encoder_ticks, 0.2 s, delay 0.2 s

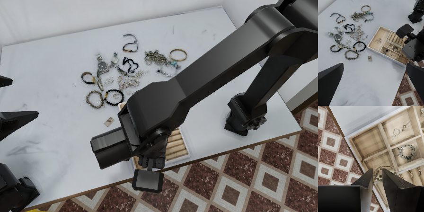R joints 47 93 60 -56 0 31, -22 -40 51, 0 0 -100, 89 -45 0, 11. L joints 2 41 70 -75 3 2, 81 157 283, 30 -62 -73, -89 -45 1, 86. Camera -145 -10 555, 45 -15 -88, -32 -95 0
2584,3110,2726,1406,2048,2402,11,2074,2518,2841,1193,2077,2072,86

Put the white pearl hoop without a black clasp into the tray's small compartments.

2586,3128,2693,1457,2046,2404,7,2074,2518,2841,1193,2077,2072,86
